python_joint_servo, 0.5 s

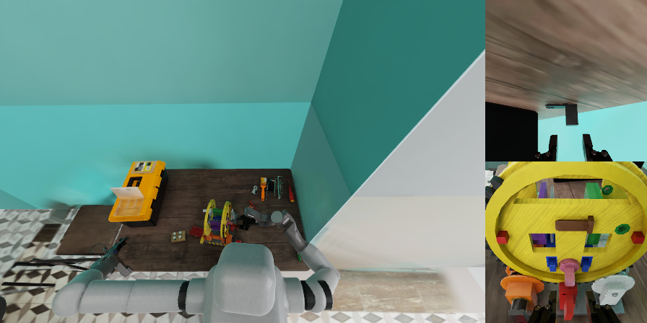R joints 20 35 -36 -110 16 32 50, 363 39 133, 12 86 -49, 99 -14 0, 32. L joints -4 108 72 -83 46 12 11, 274 742 56, 60 37 -71, -61 79 -10, 28. Camera -48 -1 1192, 64 1 -77, 0 -100 -1
right.servo_j([0.356, 0.605, -0.634, -1.914, 0.280, 0.562, 0.868])
right.gripper.move(0.032)
left.servo_j([-0.070, 1.891, 1.257, -1.442, 0.794, 0.201, 0.200])
left.gripper.move(0.028)

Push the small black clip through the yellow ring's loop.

right.gripper.move(0.033)
left.servo_j([-0.064, 1.789, 1.204, -1.310, 0.840, 0.153, 0.212])
